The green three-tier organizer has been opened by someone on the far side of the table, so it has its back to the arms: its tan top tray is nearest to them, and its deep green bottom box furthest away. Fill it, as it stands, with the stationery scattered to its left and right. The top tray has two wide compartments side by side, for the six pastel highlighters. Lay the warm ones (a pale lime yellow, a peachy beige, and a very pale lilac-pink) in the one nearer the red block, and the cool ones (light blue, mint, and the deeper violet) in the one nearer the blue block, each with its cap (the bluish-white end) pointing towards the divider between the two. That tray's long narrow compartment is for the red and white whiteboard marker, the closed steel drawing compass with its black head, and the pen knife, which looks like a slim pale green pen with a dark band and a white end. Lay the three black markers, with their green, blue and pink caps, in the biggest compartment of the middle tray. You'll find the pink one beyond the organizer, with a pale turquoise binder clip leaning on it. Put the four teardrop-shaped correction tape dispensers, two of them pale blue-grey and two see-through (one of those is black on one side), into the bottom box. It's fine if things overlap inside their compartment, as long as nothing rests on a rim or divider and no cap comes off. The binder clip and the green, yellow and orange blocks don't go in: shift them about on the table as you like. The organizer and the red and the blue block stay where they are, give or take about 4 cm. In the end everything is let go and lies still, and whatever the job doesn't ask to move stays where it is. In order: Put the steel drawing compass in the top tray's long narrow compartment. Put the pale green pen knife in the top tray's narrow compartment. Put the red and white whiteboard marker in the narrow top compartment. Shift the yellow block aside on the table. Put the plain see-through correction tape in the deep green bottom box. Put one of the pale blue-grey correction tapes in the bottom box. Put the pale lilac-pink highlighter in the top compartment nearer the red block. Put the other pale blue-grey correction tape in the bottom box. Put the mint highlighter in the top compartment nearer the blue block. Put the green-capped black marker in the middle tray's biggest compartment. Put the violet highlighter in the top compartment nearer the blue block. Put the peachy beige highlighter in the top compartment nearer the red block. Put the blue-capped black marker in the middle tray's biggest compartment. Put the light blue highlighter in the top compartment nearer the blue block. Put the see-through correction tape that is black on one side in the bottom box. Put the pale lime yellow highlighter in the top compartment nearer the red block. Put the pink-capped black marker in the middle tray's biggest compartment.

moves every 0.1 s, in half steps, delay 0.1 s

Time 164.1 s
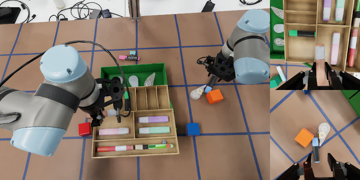C566 R579674341500600500419500558041 L464647292500600499511499401023

R530524524500488500500 L542504483500510500490
R516514513500494500500 L523500491
R507508507 L511498497
R503504503 L507498499
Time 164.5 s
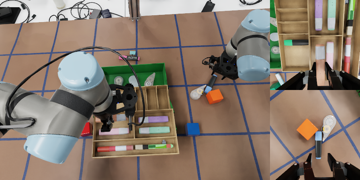C566 R584677345500600500415500553041 L471648289500600499505499400023

L503498500
hold
hold
hold
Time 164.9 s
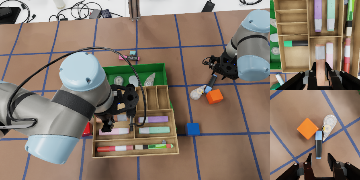C566 R584678345500600500415500552041 L472648289500600499505499400023

hold
R499510499 L499510501
R497520497 L499520501
R494548494 L499536501
R490572490499502501500 L500552500
R490586490 L499558499
R491590492 L499560499
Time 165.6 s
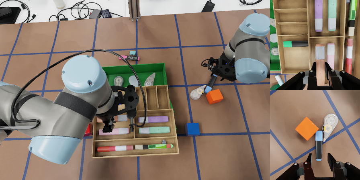C566 R584683345500600500415500553041 L472652290500600500505500400023

R493580493 L499554499
R494568494 L499548499
R496554496 L499536499
R496544496 L499524499
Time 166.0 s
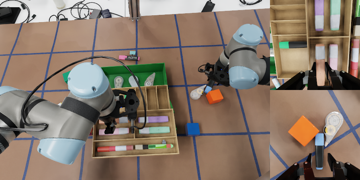C566 R584693344500600500415500553041 L472658290500600500505500400023

R496530496 L499514499
R497520497 L499508499
R497512497499500499460 L499506499500500500514
R497508497499500499460 L499506499500500500507
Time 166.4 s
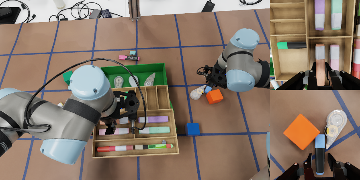C566 R584696344500600500415500553041 L472659290500600500505499400023

R497504497499500499460 L499504499500500500507
R497502497 L499502499500500500507
R499502499500500500471 L499500501500500500507
R499500499500500500475
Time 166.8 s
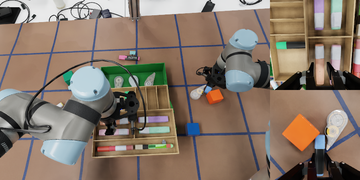C566 R583696344500600500415500553024 L472660289500600499505499400030

R499500499500500500475
R499500499500500500475
R499486499 L500484500
R499472499 L500470500
R499434499 L494438509
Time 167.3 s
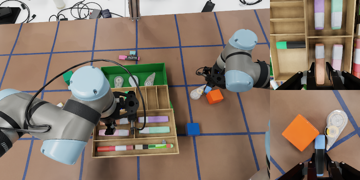C566 R583696344500600500415500553024 L471660289500600499505499400030

R501400501 L489408514
R482358499501496501490 L454410556501492501500
R462326493501494501490 L422420594501486501500
R414332480501486501490 L392454630500480500509
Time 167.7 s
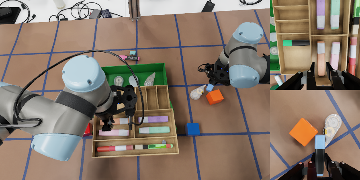C566 R582684343500600499415500553024 L469650293500600499506499400030

R372346470501480501490 L373486652501476499509
R336376459500474500490 L364526661500474500509
R311400452501470499490 L361556664500472500509
R296422448501468499490 L363582662500472500506
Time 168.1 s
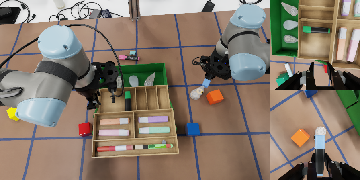C566 R566667340500600499411500545024 L454649311500600500516500401039

R287436445501466499490 L366602660500472500500
R283452444501466501490 L370616655500474500500
R280462444501464501490 L371624654501474499500
R279474443501464501490 L380622642501476499500
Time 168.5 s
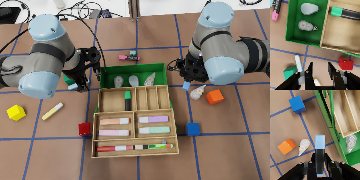C566 R541660333500600499405500532024 L438661331500600500527500404039

R276482443501466501490 L388616634501476499500
R275490441500466500490 L409594607500482500500
R275494441500466500490 L430574583500486500500
R275494441500466500490 L455548554500490500500
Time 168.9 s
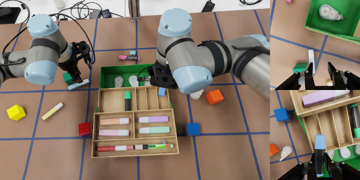C566 R514658326500600500402500518024 L425674346500600500536500407039

R275496441500466500490 L473528533500494500500
R289496444500468500490 L486516517
R302498448500470500490 L494508509
R340498458500476500490 L499504504
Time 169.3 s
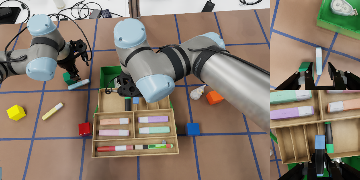C566 R488658319500600500400500504024 L422678349500600500538500407039

R375498467500480500490
R419498479500488500490
R452498489500492500490
R474498495
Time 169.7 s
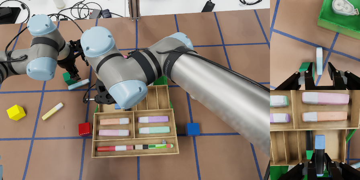C566 R473658315500600499400500497024 L422678350500600500538500408039

R487498499
R494498500
R497498503
hold
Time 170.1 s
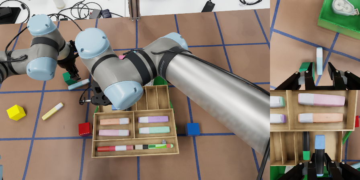C566 R472658315500600499400500496024 L422678350500600500538500408039

hold
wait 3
R503510497 L500510500
R504520493 L500522500
R506538489 L500548500
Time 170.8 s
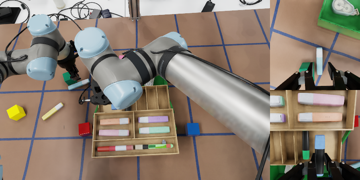C566 R472658315500600500400500495024 L422678350500600500538500408039

R508554483 L500574497
R506560483 L500586497
R506562483 L500590497
R503560483 L501578499
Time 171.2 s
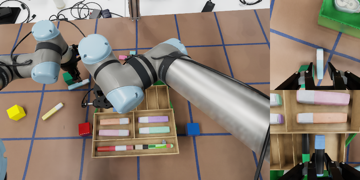C566 R473664314500600500400500495024 L422686350500600500538500408039

R501556484 L500568500
R500550486 L500554500
R501546487 L499546499
R501534490 L499532499
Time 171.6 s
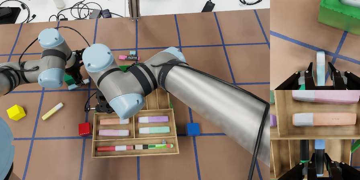C566 R473670312500600500400500495024 L422694350500600500538500408039

R501522493 L499522499
R500514494500500500514 L499514499500500500461
R500508497500500500507 L499508499500500500461
R500506497500500500507 L500506500500500500461
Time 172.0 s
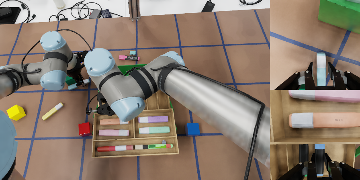C566 R473673312500600500400500495024 L422696350500600500538500408039

R500504497500500500507 L500502500
R500504497500500500505 L500500500500500500469
L500500500500500500477
L500498500500500500477
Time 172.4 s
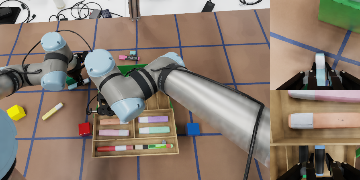C566 R473673312500600500400500495031 L422697350500600500538500408023

L500498500500500500477
L499498499
L499498499
R500484500 L500486497
R500470500 L500474497
R501436501 L500440497
R500400503 L500408500
R537380511503514500500 L508366497500490500490
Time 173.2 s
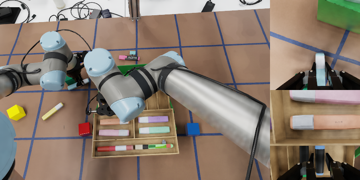C566 R473670311500600499400500495031 L422693349500600500538500408023

R572370518503526500500 L517334491500480500490
R622398527503544500500 L538328473500456500490
R657428534501556501500 L559330457500436500490
R684458538500566500532 L577350441501414501490
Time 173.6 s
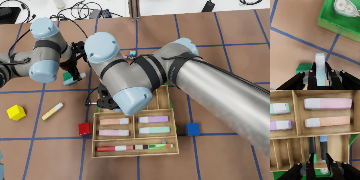C566 R482656314500600500400500507031 L424675347500600499548499412023

R697478539500572500532 L591368430501400501490
R704492541500574500532 L601388423501390501490
R705500542500576500532 L607402417501384501490
R705514542501578501520 L612416414500380500490
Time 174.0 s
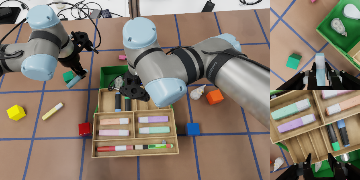C566 R506654319500600500407500536059 L435661339500600500580500440023

R704526541501578501505 L615426408500380500490
R700544539501580501500 L618438406500378500490
R697558539500580500500 L622446404500378500490
R690576538500580500500 L625456401500378500490
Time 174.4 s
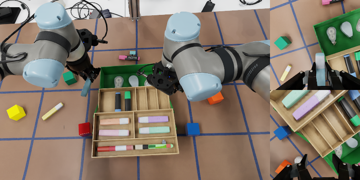C566 R527657323500600500421500561063 L447653330500600499598500480023

R683592537500580500500 L626464400500380500490
R664600533500574500500 L628472398500380500490
R647606530500570500500 L629480397500380500490
R615590523500556500500 L629486397501380501490
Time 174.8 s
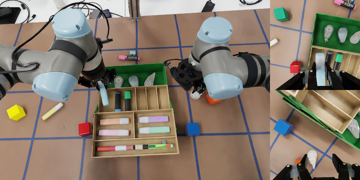C566 R551669328500600500448500585063 L464649317500600499593500536023

R588574516501544501500 L629490397501382501490
R557548511501528501500 L631492396501382501490
R534530505501516501500 L629494397500382500490
R518516504500508500500 L631494396500382500490
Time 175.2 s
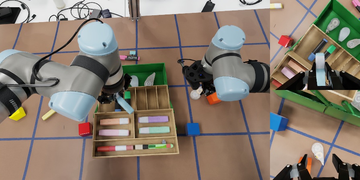C566 R561677330500600500463500593063 L480649305500600499565501576023

R510508501 L631494396501382499490
R504502501 L622494404501390499490
L614496410500398500490
L590496429500418500490
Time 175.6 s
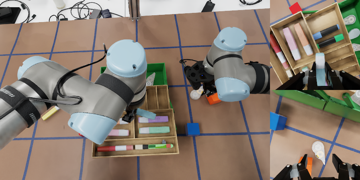C566 R562678330500600500464500593063 L495648293500600500522500597023

L570496446500436500490
L546496464500458500490
L528496477500476500490
L515496487500488500490
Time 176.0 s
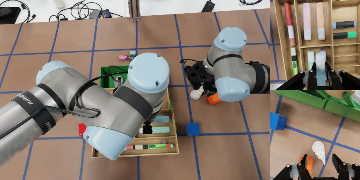C566 R562678330500600500465500593063 L503648287500600500497500600023

L507494493
L504494496
L503494497
L501496499
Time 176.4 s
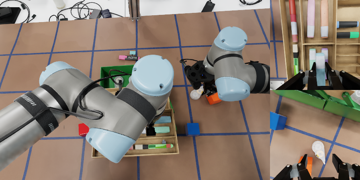C566 R562678330500600500465500593063 L504648287500600499495501600023

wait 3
R500512500 L497508500
R500522500500496500500 L496520499501504499490
R500550497500494500500 L496538499
R499574496499490501500 L496552499
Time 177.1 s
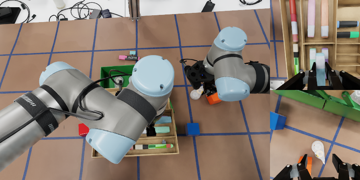C566 R562679331500600500464500593063 L504649286500600500496500600023

R499586496499490501500 L496554499
R499592496499492501500 L497554500
R500580497 L497540500
R500568497 L497528500
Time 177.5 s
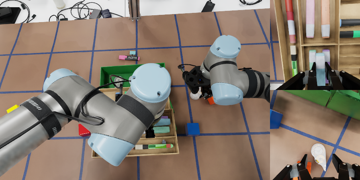C566 R562688330500600500461500592063 L504654286501600500497500600023

R500556497 L497518500
R500546497 L497512500
R500532497 L499508501
R501522499 L500506500
